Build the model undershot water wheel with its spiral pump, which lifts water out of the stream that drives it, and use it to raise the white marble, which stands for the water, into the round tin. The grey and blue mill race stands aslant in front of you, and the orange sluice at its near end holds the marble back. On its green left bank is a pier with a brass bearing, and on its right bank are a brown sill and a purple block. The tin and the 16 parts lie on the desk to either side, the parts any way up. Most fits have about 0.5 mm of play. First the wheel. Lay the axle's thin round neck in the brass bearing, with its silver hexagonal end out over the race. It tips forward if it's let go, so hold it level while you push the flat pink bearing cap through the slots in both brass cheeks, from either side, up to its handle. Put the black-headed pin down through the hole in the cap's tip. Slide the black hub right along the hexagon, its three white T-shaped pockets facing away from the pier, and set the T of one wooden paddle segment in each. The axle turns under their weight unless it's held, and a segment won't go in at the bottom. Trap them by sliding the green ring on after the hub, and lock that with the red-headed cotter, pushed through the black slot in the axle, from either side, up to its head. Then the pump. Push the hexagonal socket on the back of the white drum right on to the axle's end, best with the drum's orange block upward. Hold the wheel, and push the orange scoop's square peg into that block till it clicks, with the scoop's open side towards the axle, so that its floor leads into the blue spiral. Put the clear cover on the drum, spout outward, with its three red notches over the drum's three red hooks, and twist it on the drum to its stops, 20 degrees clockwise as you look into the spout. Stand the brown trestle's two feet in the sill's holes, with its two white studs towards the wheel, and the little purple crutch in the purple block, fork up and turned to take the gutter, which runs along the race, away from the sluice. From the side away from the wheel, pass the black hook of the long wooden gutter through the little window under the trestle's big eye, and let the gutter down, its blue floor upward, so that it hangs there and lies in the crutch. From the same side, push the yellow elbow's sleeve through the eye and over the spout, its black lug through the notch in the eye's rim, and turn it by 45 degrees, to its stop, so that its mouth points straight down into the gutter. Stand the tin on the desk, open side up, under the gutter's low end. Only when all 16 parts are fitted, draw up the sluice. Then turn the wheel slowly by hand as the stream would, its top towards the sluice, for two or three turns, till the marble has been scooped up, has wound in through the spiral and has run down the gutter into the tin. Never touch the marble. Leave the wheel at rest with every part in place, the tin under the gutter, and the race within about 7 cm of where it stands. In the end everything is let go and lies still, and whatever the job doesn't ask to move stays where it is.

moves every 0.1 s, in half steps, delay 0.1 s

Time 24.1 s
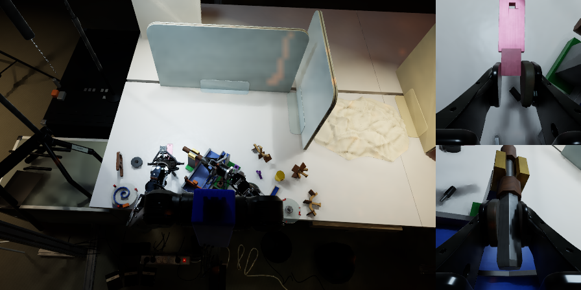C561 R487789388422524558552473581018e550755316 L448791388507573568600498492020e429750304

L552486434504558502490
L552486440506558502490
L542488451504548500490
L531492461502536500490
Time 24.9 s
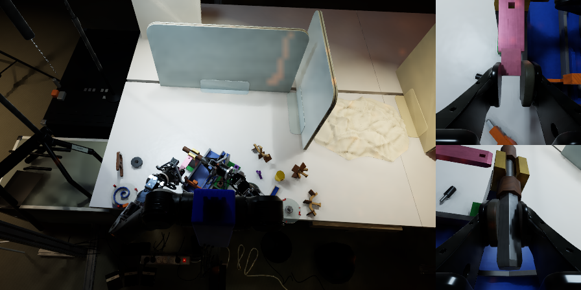C561 R487789388422524558552473581018e550755316 L462788375538570561585500448020e420744296

L496498500
L496498500
hold
hold
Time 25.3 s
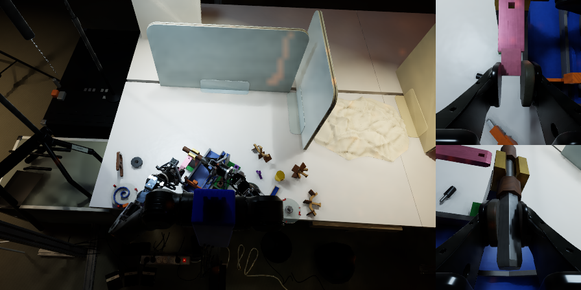C561 R487789388422524558552473581018e550755316 L461788374537570561585500448020e419743296

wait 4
L498498498494500504490
L494496494488500508490
L496496498492500506490
L500494504
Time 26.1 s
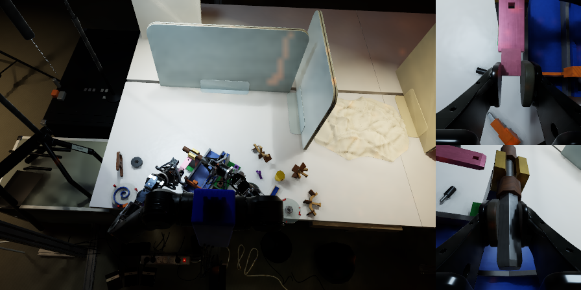C561 R487789388422524558552473581018e550755316 L460788373535574558585501447020e419743297

L504500508
L508502510
L508502508
L506504504
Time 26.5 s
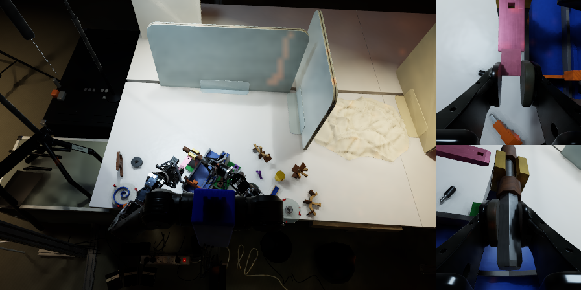C561 R487789388422524558552473581018e550755316 L461787375535573558585501447020e419743298

L504504502
L504502500
L504502500
hold
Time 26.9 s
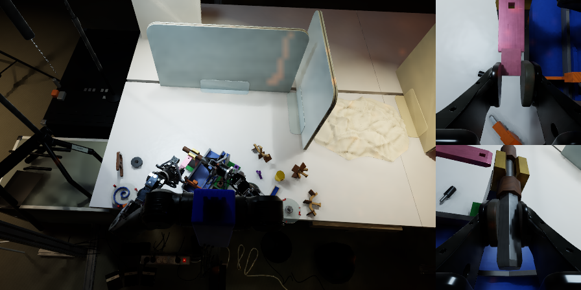C561 R487789388422524558552473581018e550755316 L461787375535574558585501447020e419744298

hold
hold
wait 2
L502502504
L506502508
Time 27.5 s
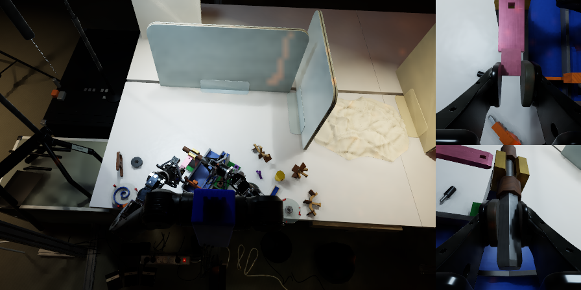C561 R487789388422524558552473581018e550755316 L462788375535574558585501447020e420744299

L506500512
L508498512
L504498508
L502498504
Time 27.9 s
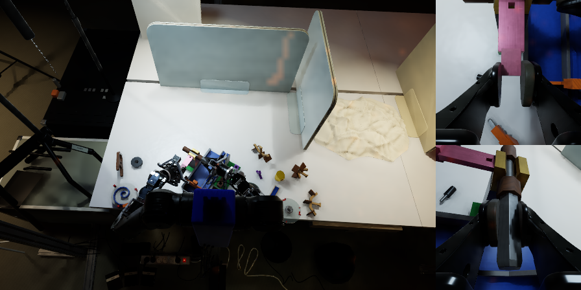C561 R487789388422524558552473581018e550755316 L463788377535574557585501447020e421745300

hold
hold
L504500508
L508500514
L513500520
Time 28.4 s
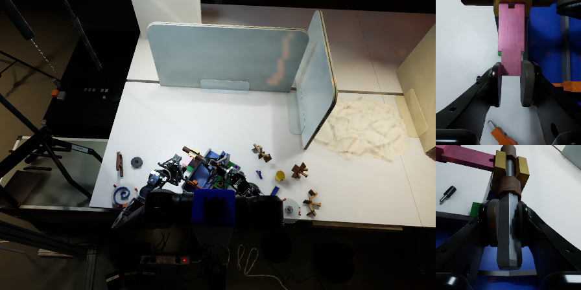C561 R487789388422524558552473581018e550755316 L464788378535574558585501447020e422745301

L513500522
L508500514
L504500506
hold
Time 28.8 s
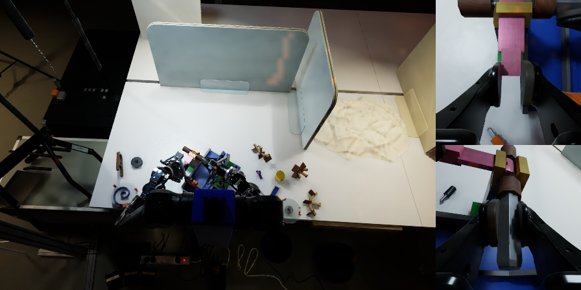C561 R487790388422524558552473581018e550755316 L465788380535574558585501447020e423747304

hold
R502500500500500500514
R502500500498500500510
R520496487498500500507
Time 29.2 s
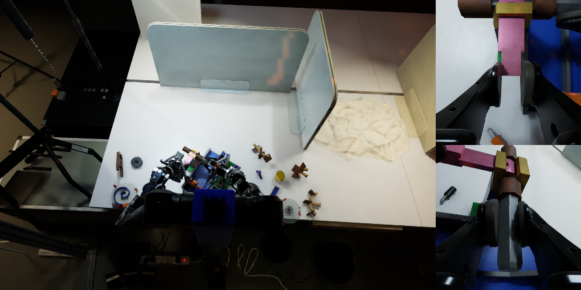C561 R487789388422523558552473581024e550755315 L465788380535574558585501447020e423747304

R543494475
R575486466492512500500
R601488461482522503500
R615478462476530507500
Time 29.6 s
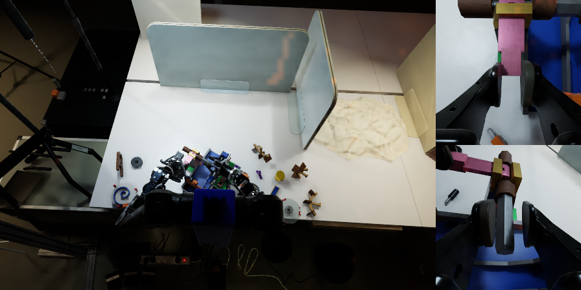C561 R495784385424523562558478579028e557755308 L465788381535574558585501447020e423747304

R621476462472534507500
R623474462472534507500
R621474462472534509500
R621472462472534507500
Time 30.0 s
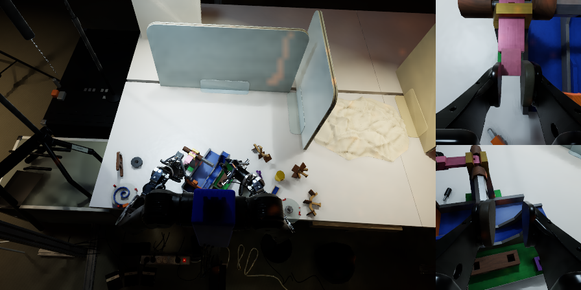C561 R516777380437529572575499566028e566752294 L465788381535574558585501447020e423747304

R621470462472534507500
R619470464472534507500
R619470464472534505500
R617468464472534505500
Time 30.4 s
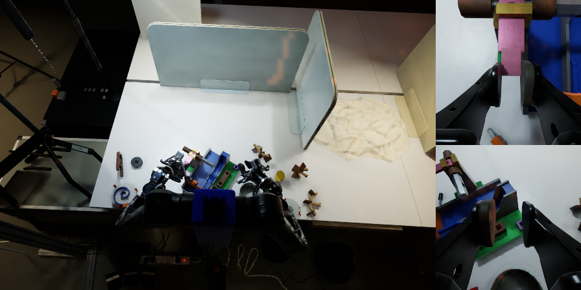C561 R537770375452539579588517545028e574746283 L465788381535574558585501447020e423747304

R617466464472534505500
R617466464472532505500
R615466466472532505500
R595472471476526503500
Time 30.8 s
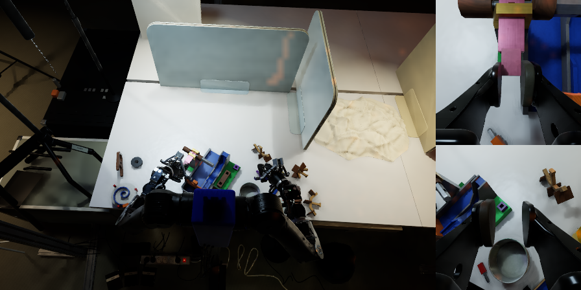C561 R559763369467551580593531518028e582738277 L465788381535574558585501447020e423747304

R575476478482520501500
R542488485490510498500
R520494491496502496500
R504500494
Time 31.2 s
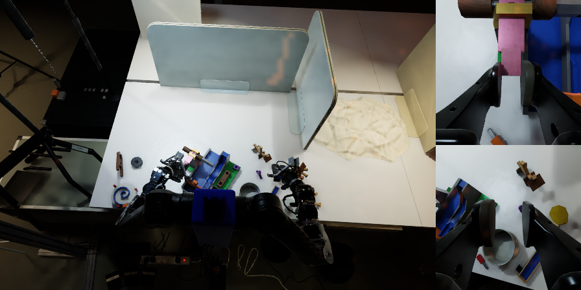C561 R568760367474556578594534507028e585733274 L465788381535574558585501447020e423747304

R504498496
R504498498
R504500498
hold
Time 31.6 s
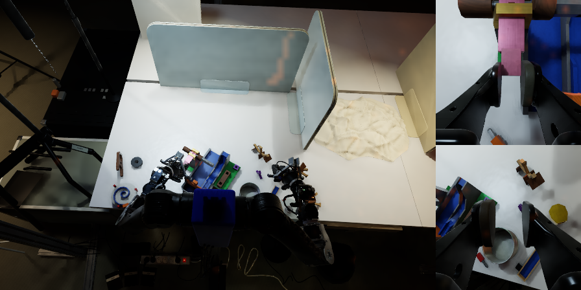C561 R568760367474557578594533507028e586732274 L465788381535574558585501447020e423747304

hold
hold
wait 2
L504500506
L508498512
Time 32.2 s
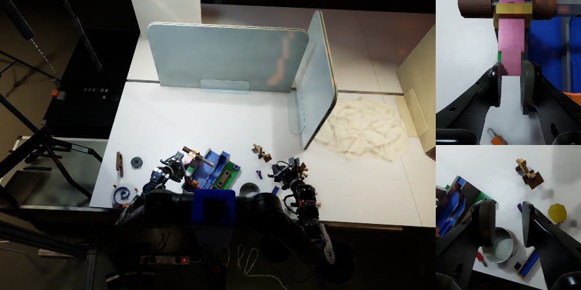C561 R568760366474557578594533507028e586732274 L465788381535574558585501447020e423747304

L511498518
L513498522
L515500524
L517500525
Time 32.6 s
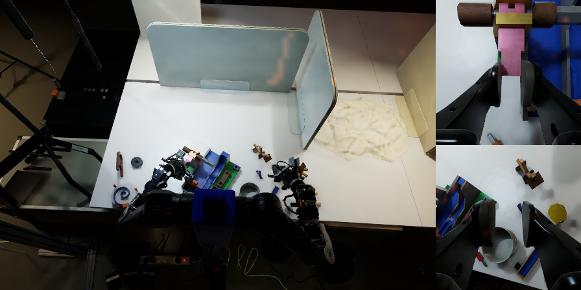C561 R568760366474557578594533507028e586732274 L467788383535574557585501447020e425748307

L517500525
L517500523
L513496520
L510492516502500498490
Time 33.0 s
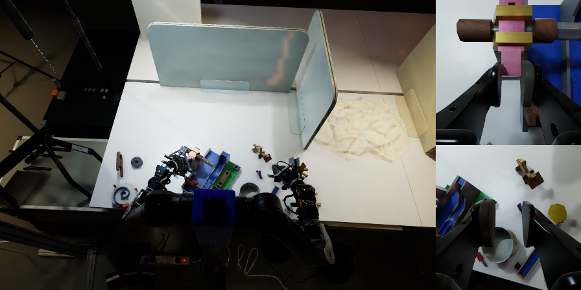C561 R568760366474557578594533507028e586732274 L470788388535574557585501447020e428749310

L508492510
L504494506
L504494506
L504494506
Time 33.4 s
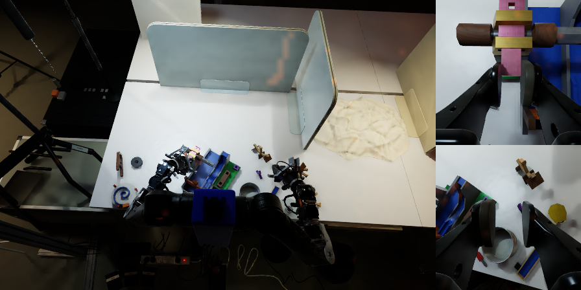C561 R568760366474557578594533507028e586732274 L470788388535574557585501447020e428749311

L504494506
L504494506
L504494506
L504494506
L504494506
L504494506
L504494506
L504494506
L504494506
L500496504
L498500500500500500490
L498500500500500500514
L498498500500500500510
L498500500500500500507
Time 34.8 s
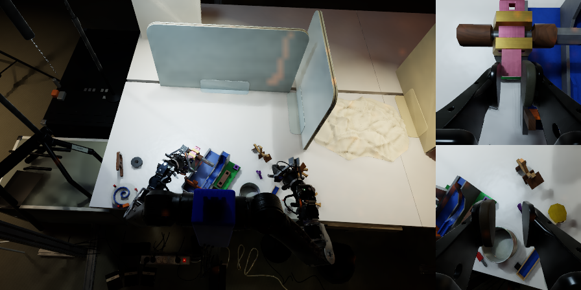C561 R568760366474557578594533507028e586732274 L470787389535574557585501447030e428749311

L498502498
L498502498
L496502496
L490486484
L481470473
L469480473488488500500
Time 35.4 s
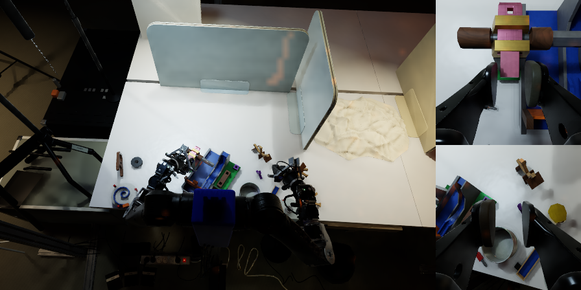C561 R568760366474557578594533507028e586732274 L470784387537573558585500447030e428749311

L461502477476478499500
L464520489468468495500
L462532497462462495500
L464538503460460493500
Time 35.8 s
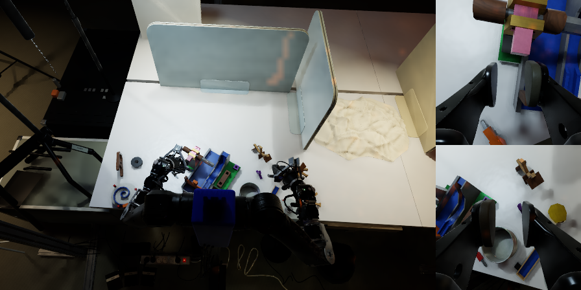C561 R568760366474557578594533507028e586732274 L462787383527584546593488466030e427748311

L470534507462460491500
L470534507462458491500
L470532507460458491500
L470532507460460491500
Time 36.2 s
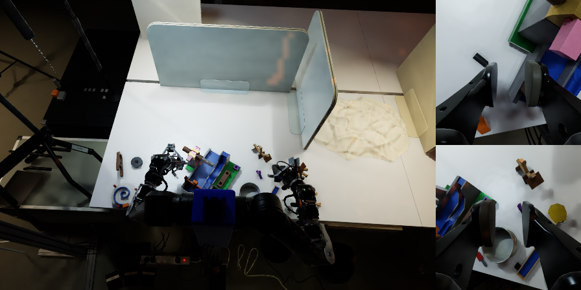C561 R568760366474557578594533507028e586732274 L457794383522592531597478494030e430749316

L470532507460460491500
L470532507460460491500e504482554
L470532507460458491500e502478558
L464532507460460495500
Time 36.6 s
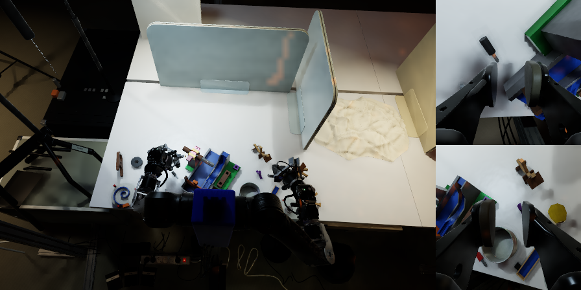C561 R568760366474557578594533507028e586732274 L452802383524597507591475532030e434747327

L464532507460460495500
L478524507468468493500
L486516508474474493500
L494504508486486494500
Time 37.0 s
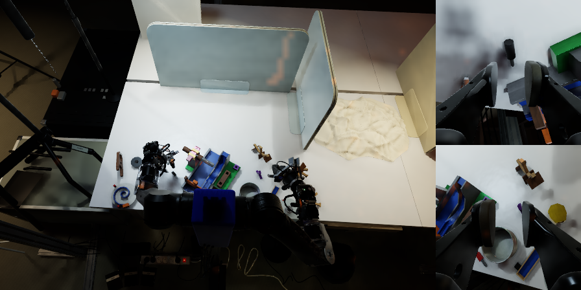C561 R568760366474557578594533507028e586732274 L445808383527596489580484557030e436743336

L500498508496494498500
L504496506
hold
hold
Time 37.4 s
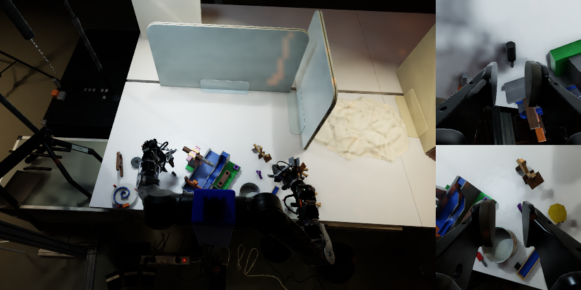C561 R568760366474557578594533507028e586732274 L445808384528595488579484559030e437742339

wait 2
L504500500496496506500
L508500500492492510500
L512502500490492512500
L512502500490492514500
